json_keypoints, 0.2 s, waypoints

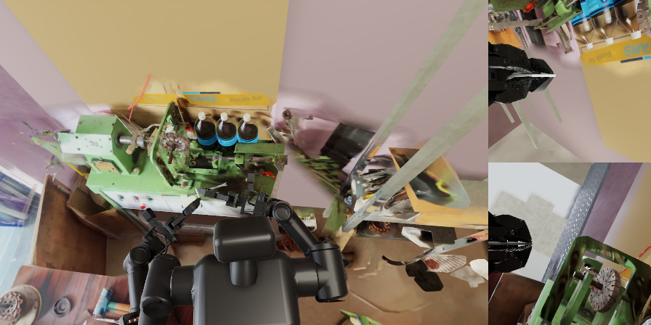R 382 161 368, 31 95 7, 45 -7 -89, 5. L 346 166 350, 56 -76 34, -44 7 90, 6. Camera -102 -10 1449, 48 -1 -87, -7 -100 -2
{"right": {"points": [344.9, 46.6, 358.9, 375.9, 161.5, 378.8, 387.1, 159.6, 356.4]}, "left": {"points": [278.5, 257.0, 309.3, 340.0, 166.9, 361.0, 351.2, 165.1, 338.1]}}

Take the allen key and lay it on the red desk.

{"right": {"points": [344.9, 46.7, 358.7, 371.6, 162.2, 387.7, 391.4, 159.0, 347.5]}, "left": {"points": [278.4, 257.0, 309.9, 341.1, 166.8, 359.2, 349.8, 165.3, 341.3]}}
